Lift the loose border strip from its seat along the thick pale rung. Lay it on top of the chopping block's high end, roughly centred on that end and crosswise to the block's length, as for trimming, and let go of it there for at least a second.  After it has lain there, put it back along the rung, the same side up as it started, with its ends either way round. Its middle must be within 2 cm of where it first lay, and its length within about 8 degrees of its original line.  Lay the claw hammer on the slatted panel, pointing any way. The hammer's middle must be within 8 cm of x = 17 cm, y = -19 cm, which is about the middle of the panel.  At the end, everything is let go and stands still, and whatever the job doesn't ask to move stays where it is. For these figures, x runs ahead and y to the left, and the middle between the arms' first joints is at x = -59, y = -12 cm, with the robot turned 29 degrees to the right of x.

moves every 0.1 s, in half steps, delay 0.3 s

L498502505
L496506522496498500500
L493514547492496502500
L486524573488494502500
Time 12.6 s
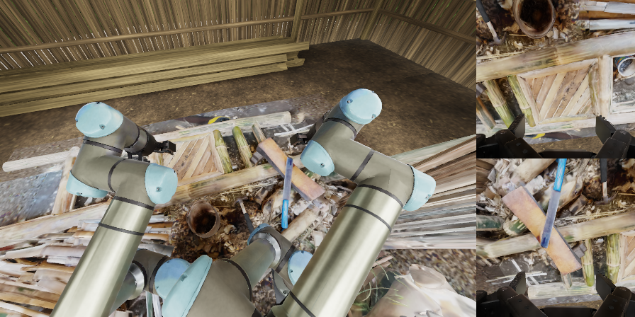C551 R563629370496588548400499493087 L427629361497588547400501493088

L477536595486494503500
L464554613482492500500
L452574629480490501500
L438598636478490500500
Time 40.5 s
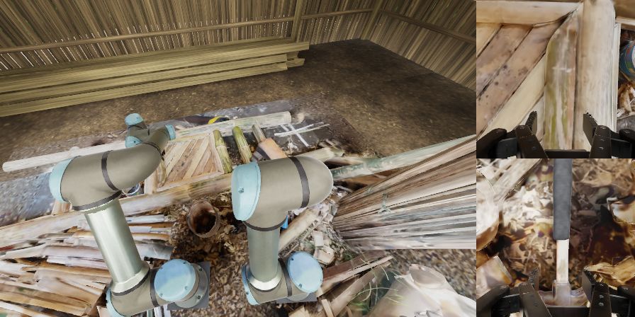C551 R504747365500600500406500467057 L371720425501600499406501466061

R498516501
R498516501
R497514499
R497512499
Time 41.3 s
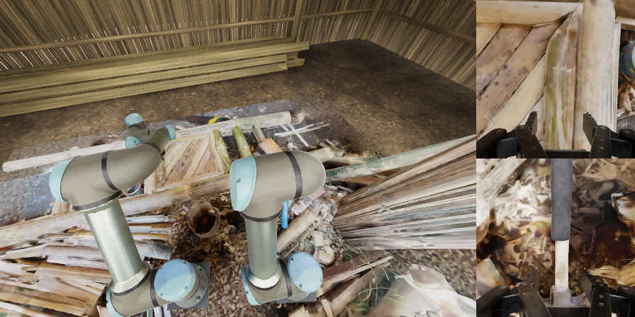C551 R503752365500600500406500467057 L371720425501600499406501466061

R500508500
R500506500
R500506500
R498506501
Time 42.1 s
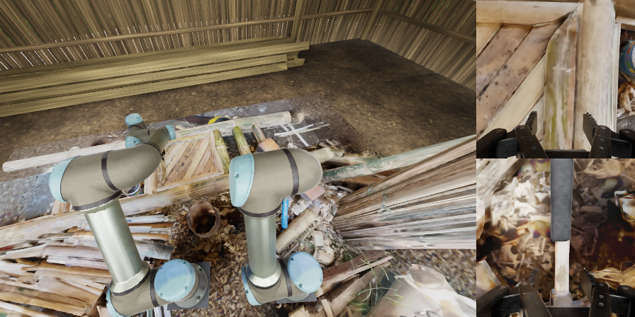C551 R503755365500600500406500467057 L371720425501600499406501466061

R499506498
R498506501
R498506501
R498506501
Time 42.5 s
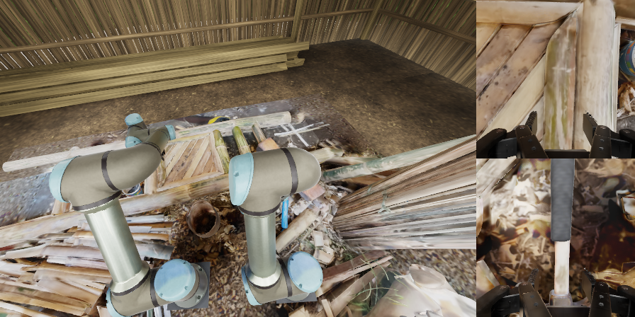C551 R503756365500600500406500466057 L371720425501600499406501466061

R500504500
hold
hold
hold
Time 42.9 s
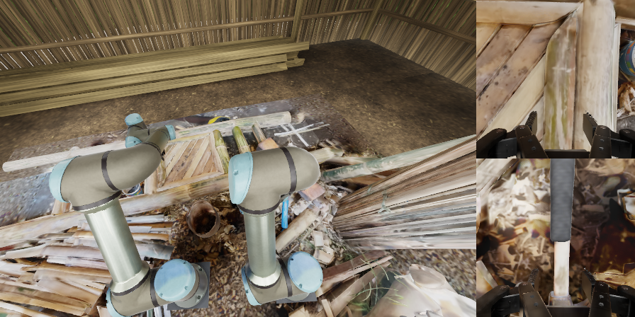C551 R503756365500600500406500466057 L371720425501600499406501466061

hold
R500500500500500500460 L494492497500500500527
R500500500500500500460 L487484493500500500527
R500500500500500500460 L484476490500500500525
R500500500500500500460 L485474492501500502512
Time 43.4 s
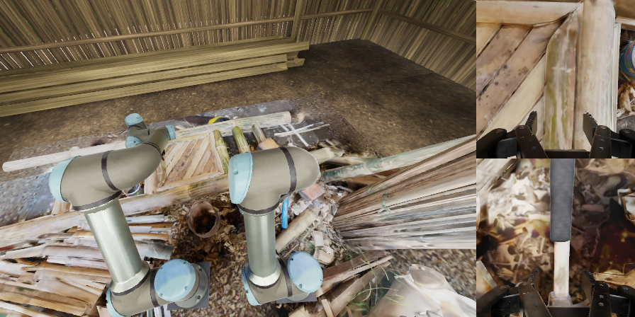C551 R503757365500600500406500466057 L371720425501600499406501466061

R500500500500500500474 L485474492
R500500500500500500481 L484476490
R500500500500500500481 L484476490
R500500500500500500481 L484476490
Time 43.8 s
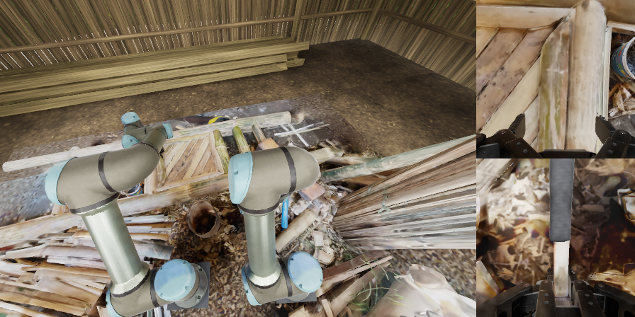C551 R503757365500600500406500466019 L369716423501600499406500466087

R500494500 L484476490
R500488500 L484476490
R500478500 L485474492
R499472503 L485474492
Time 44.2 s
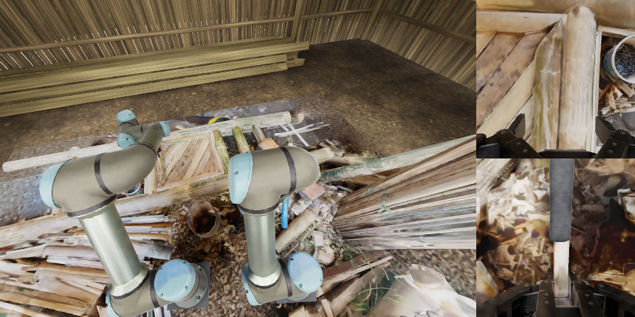C551 R503757365500600500406500466019 L366712421500600499406500466087

R499468503 L484476490
R499466503 L484476490
R499466503 L484476490
R499466503 L484474490
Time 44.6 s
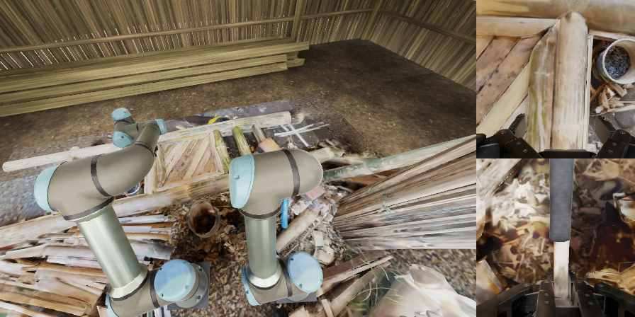C551 R503753365500600499406500466019 L363707420500600499406500466087

R499468503 L484476490
R499468503 L484476490
R497468504 L484476490
R497466504 L484474490
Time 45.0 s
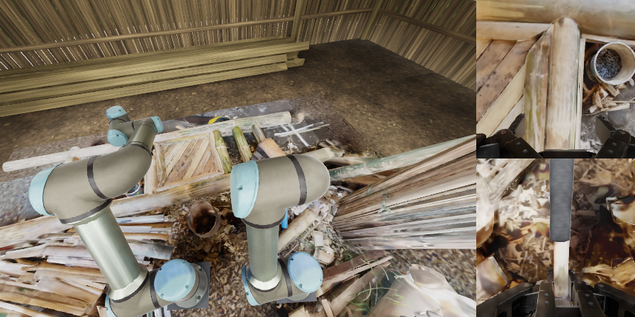C551 R503748365500600499406500466019 L360703418500600499406500466087

R499466503 L484476490
R499466503 L484476490
R499468503 L484476490
R500466504 L485474492
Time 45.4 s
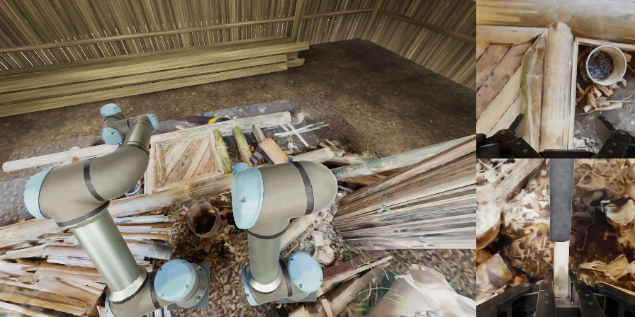C551 R503742365500600499406500466019 L357699416500600499406500466087

R499466503 L485476492
R499466503 L484476490
R499468503 L484476490
R499468503 L484474490
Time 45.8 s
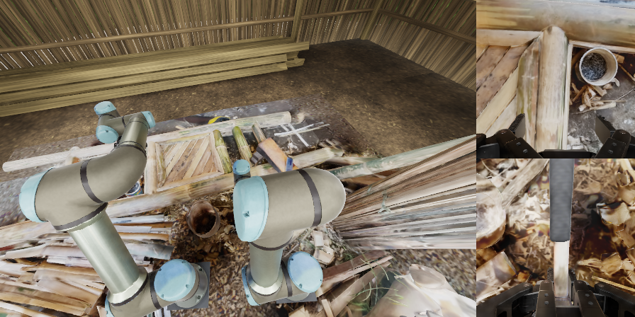C551 R503737365500600499406500466019 L354695414500600499406500466087

R499478503 L490484494
R499488503 L496492497
R499496503
R499496503
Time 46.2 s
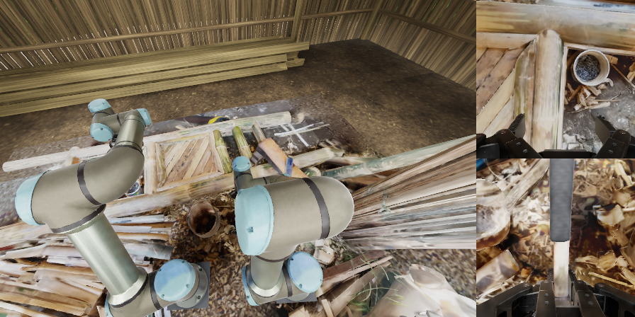C551 R503731365500600499406500466019 L352691412500600499406500466087

hold
hold
hold
hold
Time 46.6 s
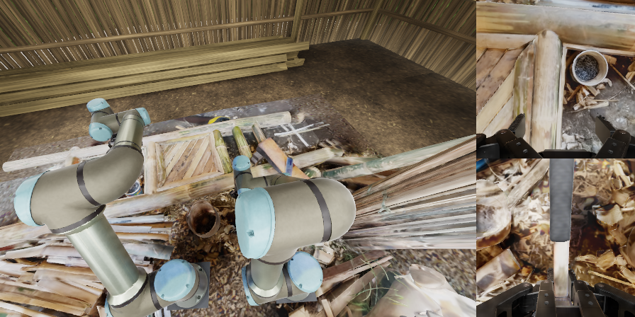C551 R503730365500600500406500466019 L351690412500600499406500466087

R498500505
R491496518500502500490
R484492538500506500490
R476488558500510500490
R467486576502514499490
R457484590502516499490
R448482604500518500490
R440480615501520502490
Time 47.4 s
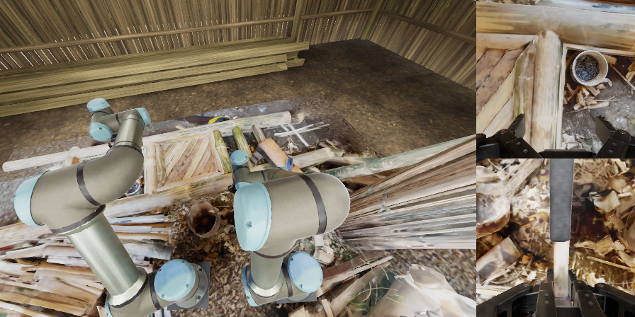C551 R500728373500600500405500470019 L351690412500600499406500466087

R432480621501522502490
R422482624503524501490
R415484628500526500490
R410486626500528500490
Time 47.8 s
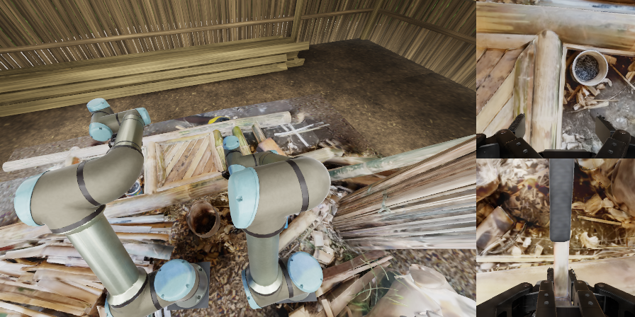C551 R490724393500600501402500482019 L351690412500600499406500466087

R405490621501528502490
R402492614503528501490
R400496606501528502490
R398498598501528502490
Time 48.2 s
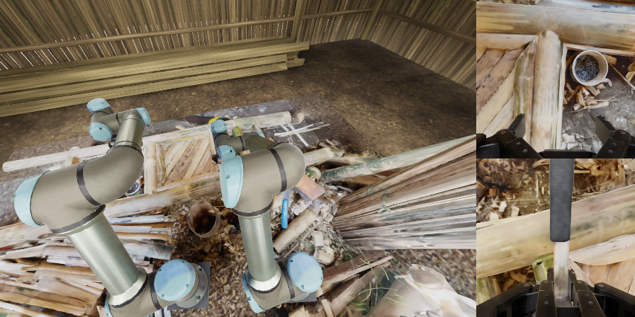C551 R474720417500600503400500499019 L351690412500600499406500466087

R397504588501528502490
R398506576501526502490
R404510566501526502490
R409512554501526502490
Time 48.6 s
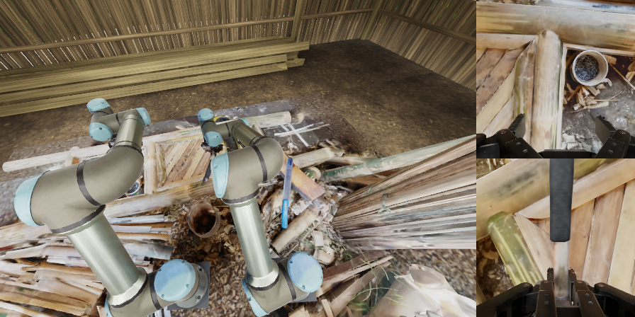C551 R456719437499600504401498517019 L351690412500600499406500466087

R416514542501524502490
R422514532501522502490
R431514523501520502490
R439516516501518502490
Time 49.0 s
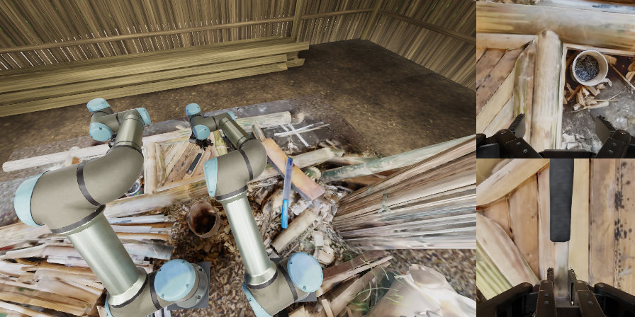C551 R438719449499600506406497533019 L351690412500600499406500466087

R449514511500514500490
R461514507500512500490
R472512503498508501490
R483510502
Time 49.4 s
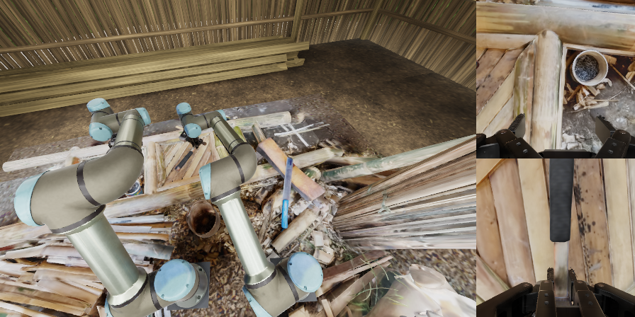C551 R425721454498600507410495544019 L351690412500600499406500466087

R491506500
R497506499
R499506498
R499506498
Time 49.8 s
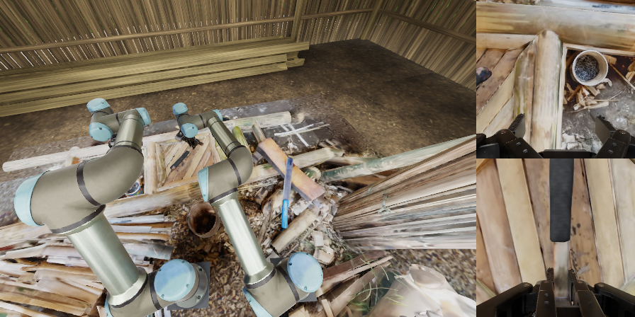C551 R420722455498600507413495548019 L351690412500600499406500466087

R499504498
R499504498
hold
hold
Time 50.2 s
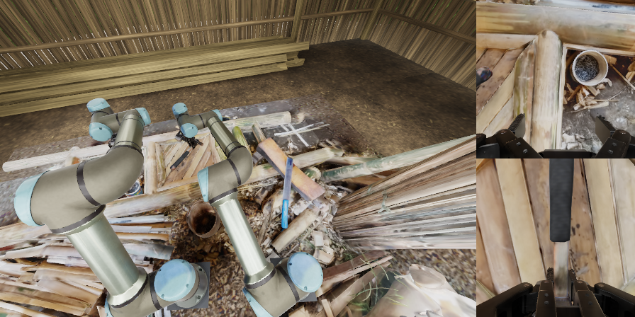C551 R420722454498600506413495548019 L351690412500600499406500466087

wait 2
R502510499
R503520501
R503526501
R503524501
R504526500
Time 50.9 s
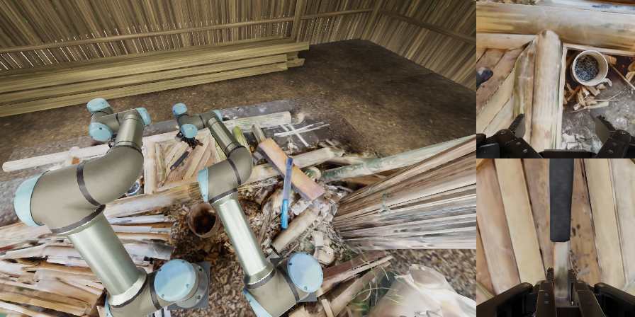C551 R420723454498600506413495548019 L351690412500600499406500466087

R504526503
R504522503
R504518503
R503512501
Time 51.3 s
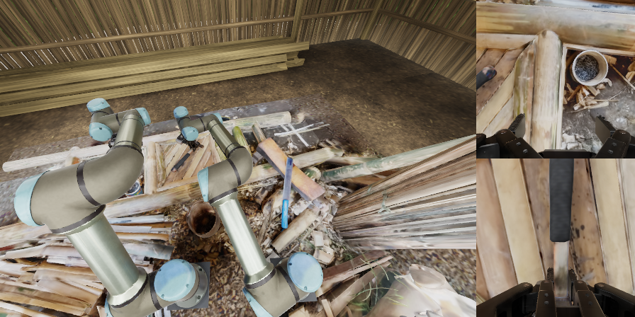C551 R420728454498600506413495548019 L351690412500600499406500466087

R501508502
R501506502
R501504502
R501502502502502499540
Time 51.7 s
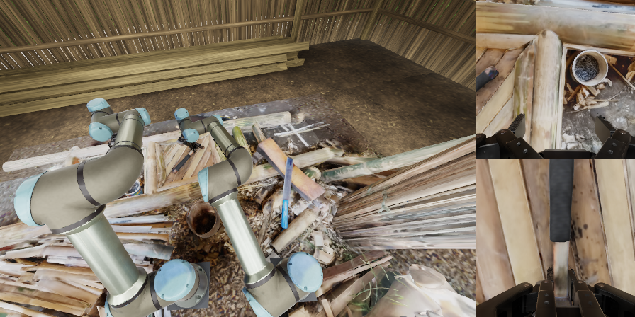C551 R421730454498600506413495548019 L351690412500600499406500466087

R503500501502502499540
R503500501500502500540
R500494500500500500540
R501488502500500500540
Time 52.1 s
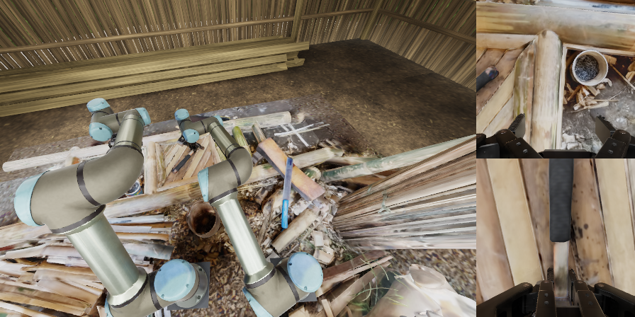C551 R421731454498600506413495549024 L351690412500600499406500466087

R503488501500500500535
R500478500500500500523
R500468500500500500511
R500464500
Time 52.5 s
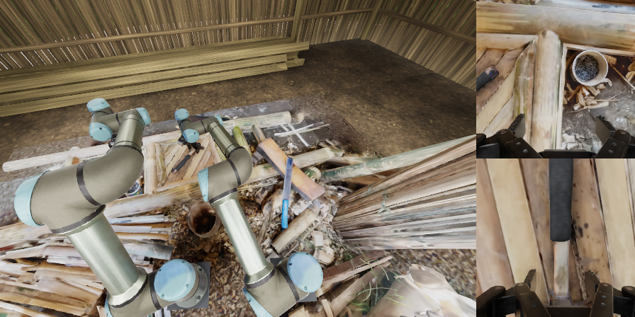C551 R421731454498600506413495549070 L351690412500600499406500466087

R500464500
R498466501
R500466500
R500464500
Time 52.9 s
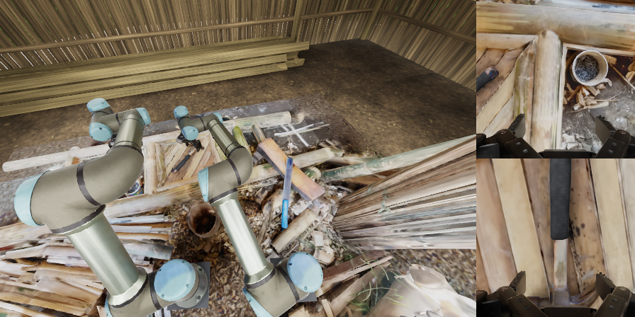C551 R421726454498600506413496549087 L351690412500600499406500466087

R500464500
R498464501
R500466500
R500476500
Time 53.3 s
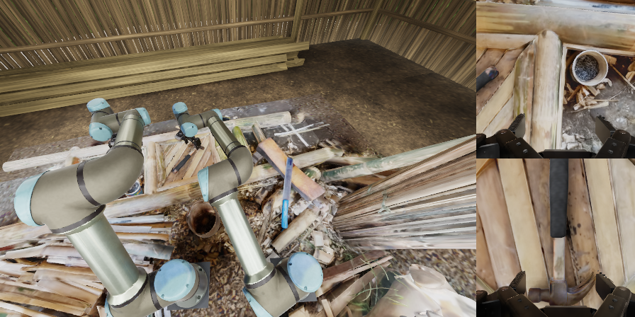C551 R421720454498600506413496549087 L351690412500600499406500466087

R500488500
hold
hold
hold
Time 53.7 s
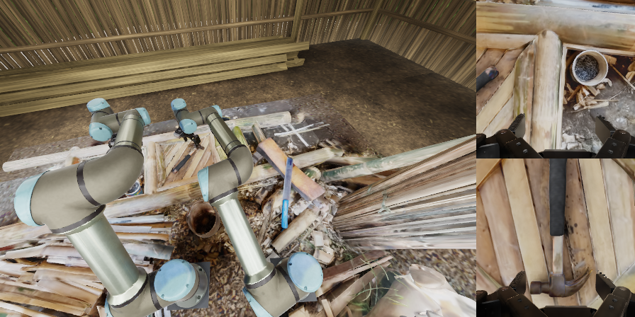C551 R421715454498600506413496549087 L351690412500600499406500466087

hold
hold
hold
hold
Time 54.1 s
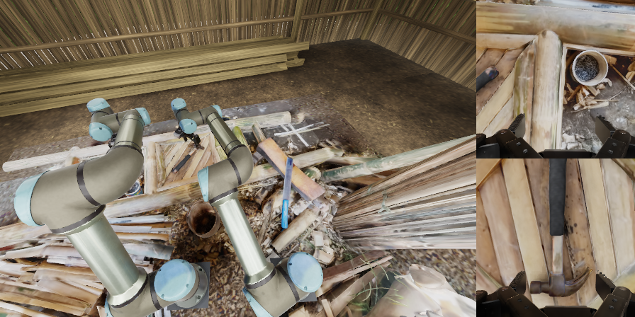C551 R421715454498600506413496549087 L351690412500600499406500466087

hold
hold
hold
hold
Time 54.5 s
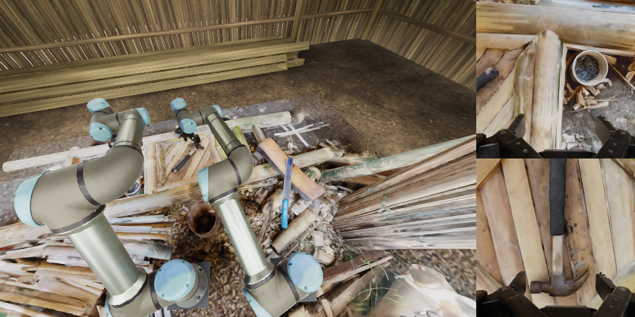C551 R421715454498600506413496549087 L351690412500600499406500466087

hold
hold
hold
hold
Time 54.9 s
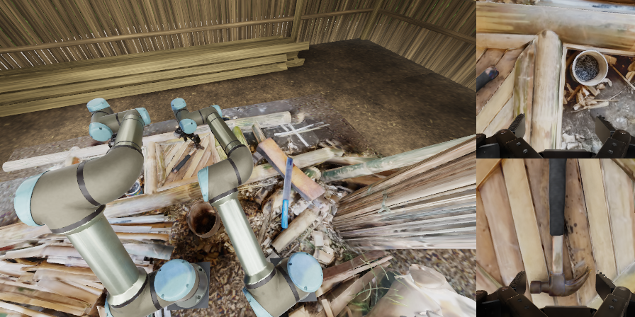C551 R421715454498600506413496549087 L351690412500600499406500466087

done
